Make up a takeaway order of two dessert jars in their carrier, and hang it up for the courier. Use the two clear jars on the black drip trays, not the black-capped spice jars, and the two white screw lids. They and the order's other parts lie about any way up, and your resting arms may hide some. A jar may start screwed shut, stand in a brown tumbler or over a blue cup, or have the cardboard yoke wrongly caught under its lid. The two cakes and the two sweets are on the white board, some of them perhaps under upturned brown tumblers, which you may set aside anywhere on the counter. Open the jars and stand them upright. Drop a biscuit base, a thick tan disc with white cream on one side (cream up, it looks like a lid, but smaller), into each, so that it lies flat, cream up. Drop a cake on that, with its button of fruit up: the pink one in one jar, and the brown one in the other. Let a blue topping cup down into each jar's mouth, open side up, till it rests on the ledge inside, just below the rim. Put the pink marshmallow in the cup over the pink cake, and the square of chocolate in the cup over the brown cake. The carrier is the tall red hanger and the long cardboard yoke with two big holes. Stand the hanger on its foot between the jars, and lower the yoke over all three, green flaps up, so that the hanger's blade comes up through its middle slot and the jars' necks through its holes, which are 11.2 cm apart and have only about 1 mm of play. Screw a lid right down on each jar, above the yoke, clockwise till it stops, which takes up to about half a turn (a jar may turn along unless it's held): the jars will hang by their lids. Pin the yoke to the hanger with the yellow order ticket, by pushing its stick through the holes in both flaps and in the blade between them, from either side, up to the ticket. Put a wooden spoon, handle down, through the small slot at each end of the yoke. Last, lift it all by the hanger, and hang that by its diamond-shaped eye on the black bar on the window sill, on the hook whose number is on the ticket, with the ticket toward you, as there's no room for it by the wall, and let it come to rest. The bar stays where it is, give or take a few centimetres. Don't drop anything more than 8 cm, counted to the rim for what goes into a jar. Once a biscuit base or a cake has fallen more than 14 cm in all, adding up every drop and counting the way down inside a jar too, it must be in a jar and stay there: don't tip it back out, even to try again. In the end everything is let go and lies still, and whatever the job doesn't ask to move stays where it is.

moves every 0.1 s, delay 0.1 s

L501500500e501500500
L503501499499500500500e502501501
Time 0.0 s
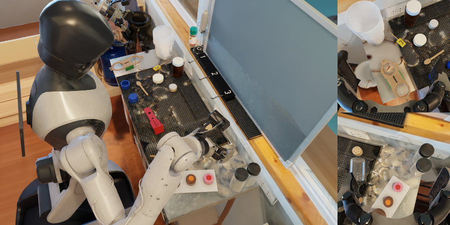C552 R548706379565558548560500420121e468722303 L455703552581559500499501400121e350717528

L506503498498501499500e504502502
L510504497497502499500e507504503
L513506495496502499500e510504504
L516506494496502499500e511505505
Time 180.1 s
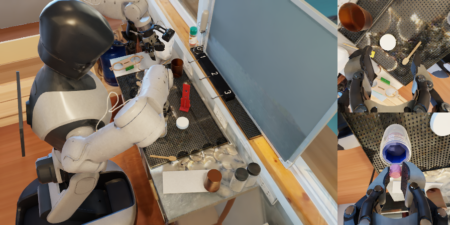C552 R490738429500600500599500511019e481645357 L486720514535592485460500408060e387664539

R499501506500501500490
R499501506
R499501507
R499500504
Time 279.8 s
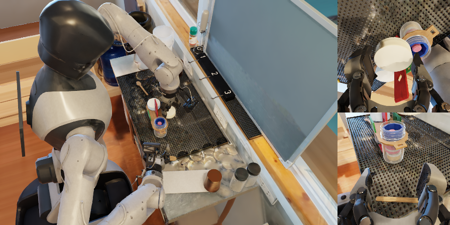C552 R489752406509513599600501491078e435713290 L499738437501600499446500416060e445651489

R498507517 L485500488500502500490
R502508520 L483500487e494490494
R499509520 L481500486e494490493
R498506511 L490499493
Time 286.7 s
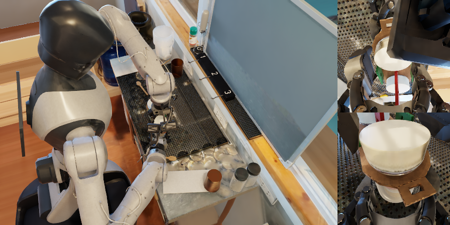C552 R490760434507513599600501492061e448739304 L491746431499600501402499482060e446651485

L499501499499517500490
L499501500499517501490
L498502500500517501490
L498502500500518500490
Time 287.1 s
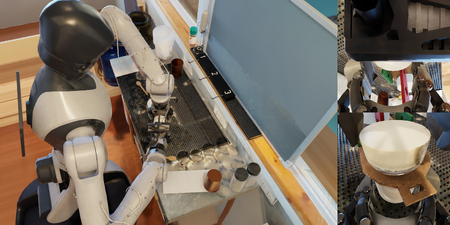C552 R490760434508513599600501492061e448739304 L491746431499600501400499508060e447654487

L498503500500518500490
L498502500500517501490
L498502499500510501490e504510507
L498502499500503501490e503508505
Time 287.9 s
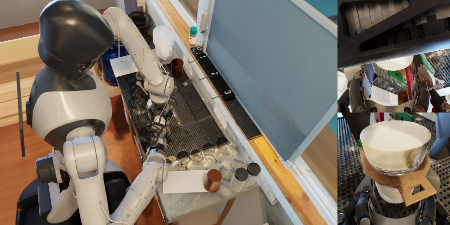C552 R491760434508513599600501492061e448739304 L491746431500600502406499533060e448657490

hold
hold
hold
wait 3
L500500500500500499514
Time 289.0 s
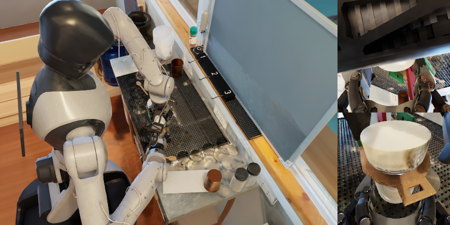C552 R490760434507513599600501493061e448739304 L491746431500600502406499533068e448657490

R502502500
R501502499 L499501499498500500500
R501502499 L498501498497500500500
R501502499 L498501498498481499500
L498501499499462500500
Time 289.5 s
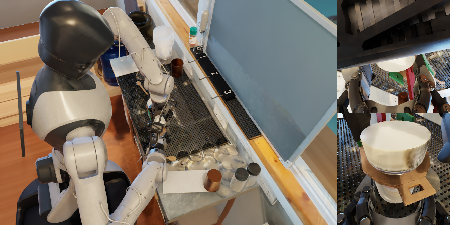C552 R490760434507513599600501493061e448739304 L491747431500600499404500527067e448657491

L499499502500458500500
L500499502501458500500
L499499501501457500500e499499500
L499500501500457500500e500501501
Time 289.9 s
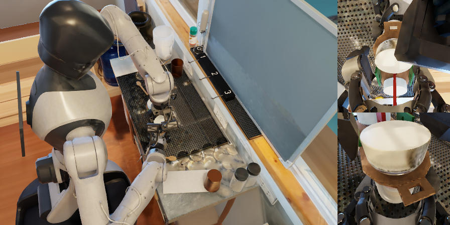C552 R490760434507513599600501493061e448739304 L491747430501600499407501464067e447654489

L498500499499458500500
L498500501500458500500
L499499500500477500460
L499500500500496500460
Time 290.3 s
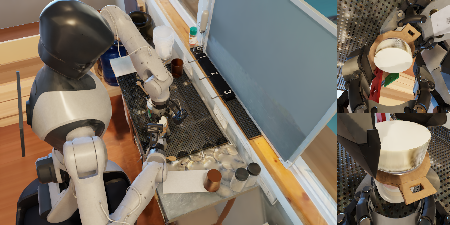C552 R490760434507513599600501493061e448739304 L491747430502600500443501418064e447654489

L500500500500500500460
L500500500500500500460
L500499500500500500460
hold
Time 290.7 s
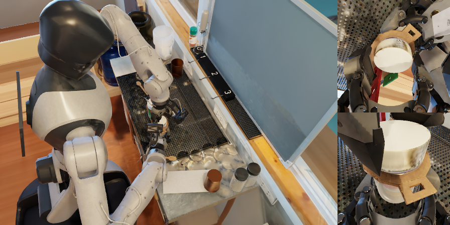C552 R490760434507513599600501493061e448739304 L491747430502600500444501417062e447654489

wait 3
L499500500500508500490
L499500500500515500490
L500500500500517500490
L500500500500518500490
L499500500500517500490
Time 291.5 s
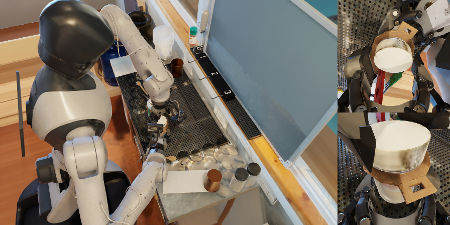C552 R490760434507513599600501492061e448739304 L491747430501600499428501430061e446654489

L499500500500517500490
L499500500500518500490
L499500500500518500490
L500500500500500500490
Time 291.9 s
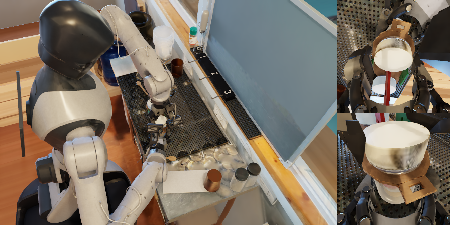C552 R490760434508513599600501492061e448739304 L491746431501600499413501451061e446654489

L500500500500500500490
L500500500500505500490
hold
hold
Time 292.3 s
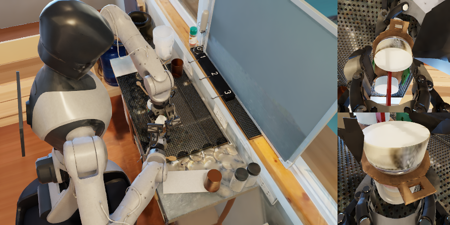C552 R490760434507513599600501492060e448739304 L491746430501600499411501454061e447654489

R500500500499500500517 L500500500500500500514
R500500500499500500517 L500500500500500500506
R500500500500500500514
hold
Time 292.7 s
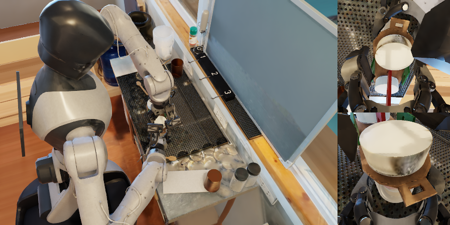C552 R490760434507514599600501493074e448739304 L491746431501600499411501454068e446654490

hold
R500498501
R500498501
R500498500
R501498500
R501498500
hold
R501498500
R501498500
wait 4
R499498489 L500485500500505500500
R498497478 L500470500500511500500
R497501481 L503473499500508499500
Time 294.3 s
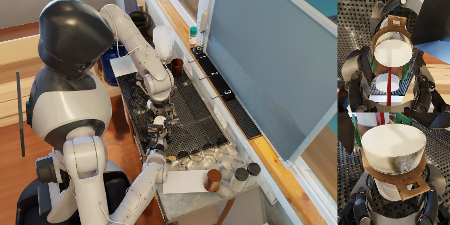C552 R491759431508512599600501492076e448737302 L490743431500600499409500459067e446653490

R497503483 L502475506500504496500
R497500482 L499471513501503493500
R496500479 L499465516501503492500e474473510
R497502486 L499477509501502495500e481479501
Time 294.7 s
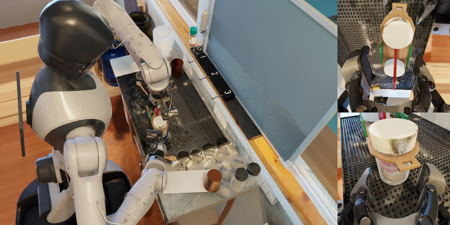C552 R490758424508512599600501492076e447728297 L491731434507600499406506465067e440648493

R497504494e497495497 L500478512502500494492
R498502499 L498475517502500492492
R499502500 L499468521502500490495
R499502500 L498479513501500493500
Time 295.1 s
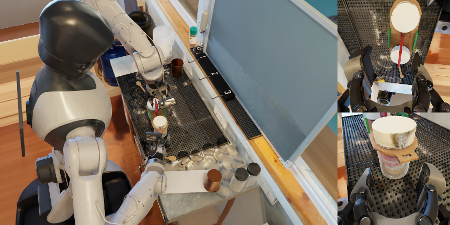C552 R490758421508513599600501492076e447725295 L491721440517599501407516466060e432640497

R499502500 L498479513501500493500
R498503500 L498474516501500492500e472485508
R498503500 L499467519501500490500e467484510
R498503500 L499479514502500493500
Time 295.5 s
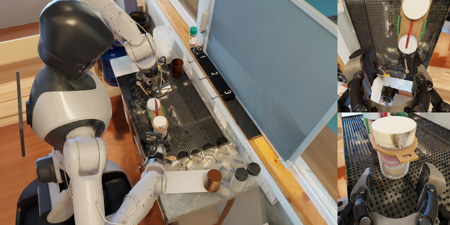C552 R490758421508513599600501492076e447725295 L490711446528596503410527466059e422636502

R499502500 L499483517502501493493
R499502500 L498480524503503491493
R499502500 L498479523502502490495
R499502500 L497487525503504490500
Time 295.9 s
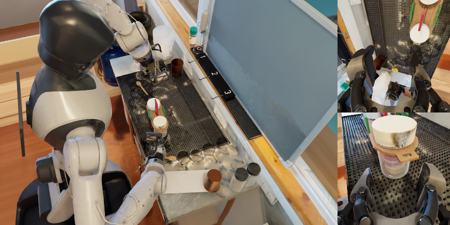C552 R490758421508513599600501492076e447725295 L490703454539592505413539469053e412634508

R499502500 L497493531505507489500
R499502500 L496498535506508489500
R499502500 L495500535506509490500
L495501534505510492500
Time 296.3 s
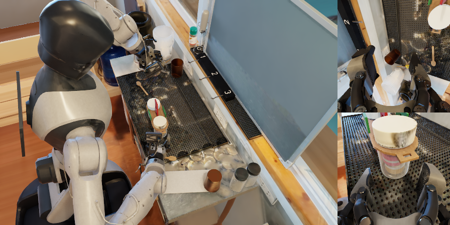C552 R490758421508513599600501492076e447725295 L490699467554584507418555481053e401638518

L495501534505510492500
L495502535506511494500
L495502534506512496500
L496502534505512498500
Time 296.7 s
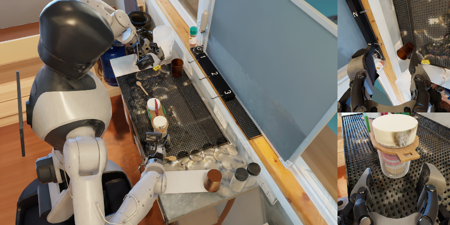C552 R489758421507513599600501492076e447725295 L489699481564577504423564500053e390649530

L496503534506513499500
L497502534506513501500
L497501534505513503500
L498500535505513504500
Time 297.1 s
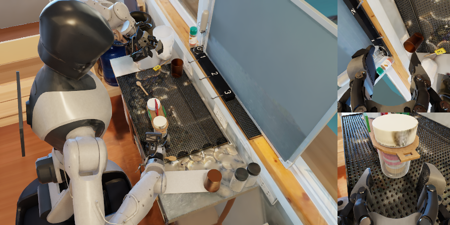C552 R489758421507513599600501492076e447725295 L487700495564577498426563522053e381660537

L496499539507512506500
L494499543509513509500e485466477
L493500547509513511500e496476483
L494505548509513512500e505478485
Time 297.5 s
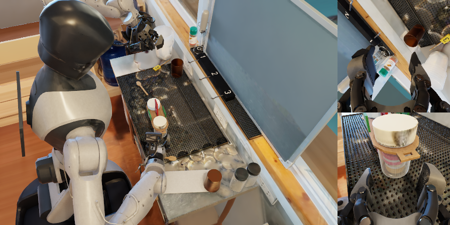C552 R489758421507513599600501492076e447725295 L487700507557581493427555541053e375652531

L494510546508513513500
L494520537506509513500
L497528527504505511500e519481487
L497533518503504509500e520484488
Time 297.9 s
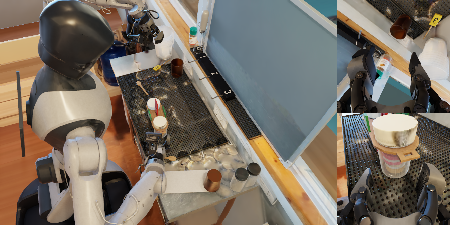C552 R489758421507513599600501492076e447725295 L485705522543590492428539558053e380646527

L496534517503502509500
L496535515502502509500
L497535514502502509500
L497535514502502509500
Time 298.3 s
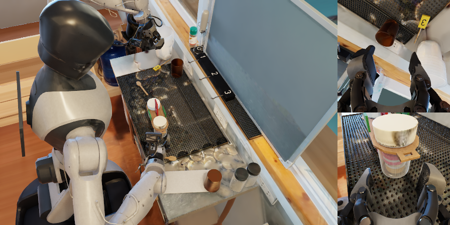C552 R489758421507513599600501492076e447725295 L484718528532595494427528562053e388642525

L497535514502503509500
L497535514502503509500
L497535514502502509500
L497535514502502509500
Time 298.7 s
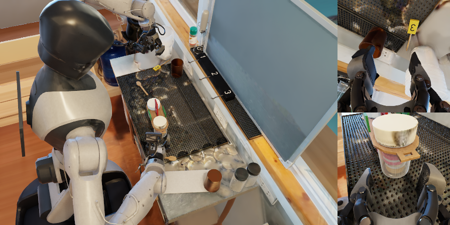C552 R489758421507513599600501492076e447725295 L484732534520598495427518566053e397644525

L497534514502503509500
L497532512502503508500
L497527511501502507500
L498522508501501505500
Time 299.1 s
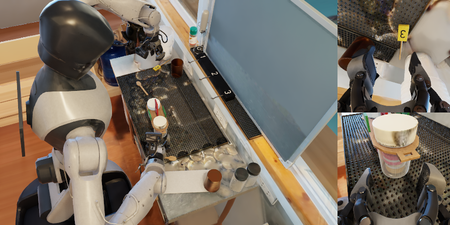C552 R489758421507513599600501492076e447725295 L483745539509600497429508570053e407647526

L499512505501501503500
L499510504501501503500
L500510505
L499510504500501503500
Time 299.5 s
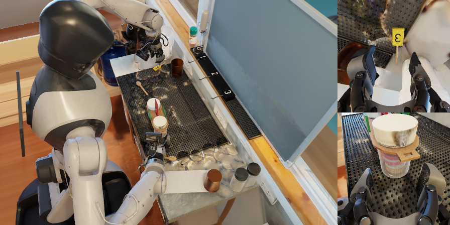C552 R489758421507513599600501492076e447725295 L483750542505600498429504571053e412650525

L500508503e510502497
L500507502501501502500
L499506503
L499505503
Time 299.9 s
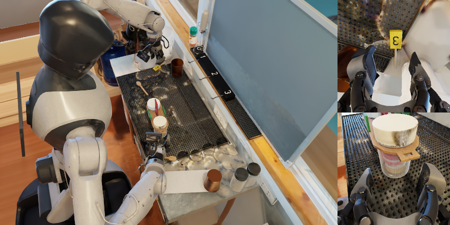C552 R489758421507513599600501492076e447725295 L483753543502600498430502572053e415651525

L499505503501500501500
L499505502
L499504502500500502500
L500502502
